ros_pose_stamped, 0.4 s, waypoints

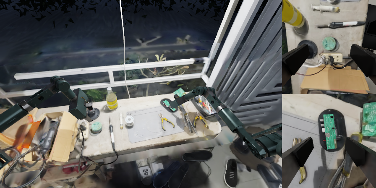R 742 -240 74, 41 25 -88, 52 -85 0, 64. L 590 307 162, 6 -26 -96, -98 -22 -1, 80. Base. Camera 107 1 820, 71 0 -71, 0 -100 0
right_pose: {position: {x: 0.7417, y: -0.2402, z: 0.0743}, orientation: {x: -0.934, y: -0.261, z: -0.236, w: 0.067}}
right_gripper: {position: 0.0640}
left_pose: {position: {x: 0.5898, y: 0.3071, z: 0.1623}, orientation: {x: 0.773, y: -0.620, z: 0.105, w: 0.081}}
left_gripper: {position: 0.0800}
base: {forward: 0.0000, left: 0.0000, turn_left: 0.000}

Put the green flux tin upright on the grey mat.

right_pose: {position: {x: 0.7416, y: -0.2403, z: 0.0742}, orientation: {x: -0.933, y: -0.261, z: -0.236, w: 0.068}}
right_gripper: {position: 0.0648}
left_pose: {position: {x: 0.5957, y: 0.3046, z: 0.0248}, orientation: {x: 0.773, y: -0.620, z: 0.108, w: 0.079}}
